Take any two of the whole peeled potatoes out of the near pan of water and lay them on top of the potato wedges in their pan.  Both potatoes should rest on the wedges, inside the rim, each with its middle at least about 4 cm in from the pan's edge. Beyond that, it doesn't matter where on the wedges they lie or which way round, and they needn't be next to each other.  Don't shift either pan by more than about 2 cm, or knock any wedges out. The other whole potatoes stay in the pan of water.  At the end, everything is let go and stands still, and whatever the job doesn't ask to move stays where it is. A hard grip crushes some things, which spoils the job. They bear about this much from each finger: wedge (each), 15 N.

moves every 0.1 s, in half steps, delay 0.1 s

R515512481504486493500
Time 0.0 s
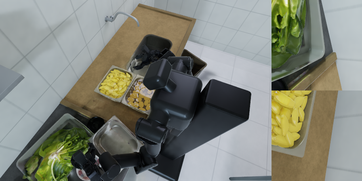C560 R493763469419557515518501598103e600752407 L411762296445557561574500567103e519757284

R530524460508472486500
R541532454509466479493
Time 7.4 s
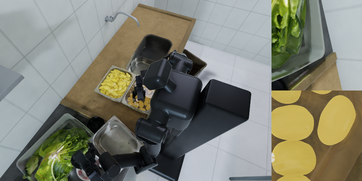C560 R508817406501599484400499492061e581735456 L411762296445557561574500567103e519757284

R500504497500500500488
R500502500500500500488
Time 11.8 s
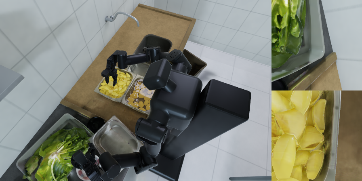C560 R446793433487595472408499539051e539727456 L411762296445557561574500567103e519757284

hold
hold
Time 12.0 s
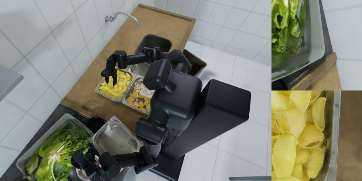C560 R446793434487595472408500540051e539727456 L411762296445557561574500567103e519757284

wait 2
R500504500
R500508500
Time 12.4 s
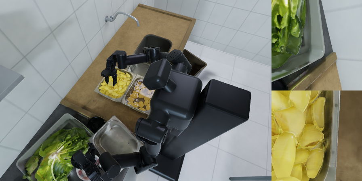C560 R446793434487595472408499540051e538727456 L411762296445557561574500567103e519757284

R501508499
R501510499
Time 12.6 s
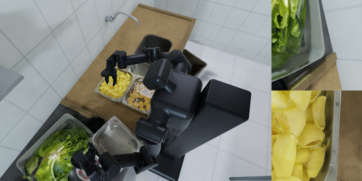C560 R446794434487595472409499540051e538727455 L411762296445557561574500567103e519757284

R501512499
R501510499
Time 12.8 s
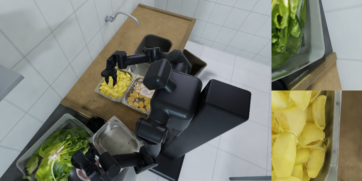C560 R445795434487595472409499540051e539727455 L411762296445557561574500567103e519757284

R501510499
R501512499
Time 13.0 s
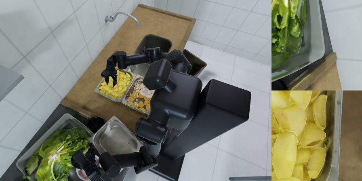C560 R445795434487595472409499540051e539727455 L411762296445557561574500567103e519757284

R503510497
R503510497
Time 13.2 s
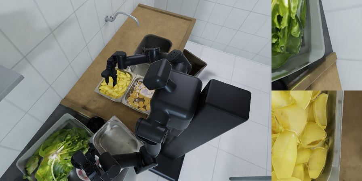C560 R445796434487595472409499540051e539728455 L411762296445557561574500567103e519757284

R500512497
R500500500
